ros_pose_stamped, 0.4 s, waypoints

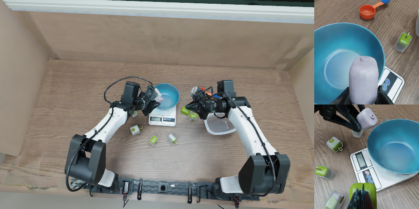R 339 -90 221, 19 79 -59, 93 -33 -14, 3. L 381 58 171, 41 -69 -60, -83 -55 5, 21. Camera -18 32 928, 46 3 -89, 5 -100 0
right_pose: {position: {x: 0.3394, y: -0.0903, z: 0.2208}, orientation: {x: -0.747, y: -0.485, z: -0.332, w: 0.311}}
right_gripper: {position: 0.0029}
left_pose: {position: {x: 0.3814, y: 0.0582, z: 0.1707}, orientation: {x: 0.792, y: -0.415, z: 0.383, w: 0.232}}
left_gripper: {position: 0.0211}

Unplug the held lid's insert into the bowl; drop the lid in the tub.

right_pose: {position: {x: 0.3337, y: -0.1717, z: 0.1913}, orientation: {x: -0.883, y: -0.308, z: -0.306, w: 0.176}}
right_gripper: {position: 0.0000}
left_pose: {position: {x: 0.4461, y: 0.0293, z: 0.1643}, orientation: {x: 0.872, y: -0.379, z: 0.282, w: 0.131}}
left_gripper: {position: 0.0000}
